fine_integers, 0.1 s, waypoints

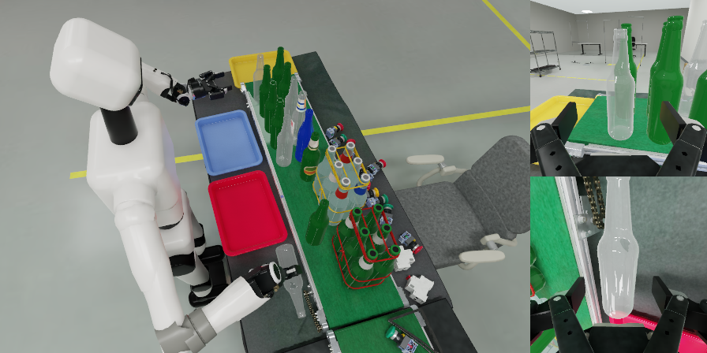R 370 -350 98, 41 18 -90, -91 1 -41, 79. L 333 472 230, 98 20 0, 20 -98 0, 88. Camera 227 -661 1215, 13 53 -84, 97 -23 0
37020,-35023,9790,-19402,18830,-2371,7918,33310,47188,23030,-21198,-2073,-21088,8830

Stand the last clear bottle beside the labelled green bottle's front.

37295,-35455,9431,-19447,18969,-2469,7976,33287,47175,23015,-21328,-2005,-21147,8840
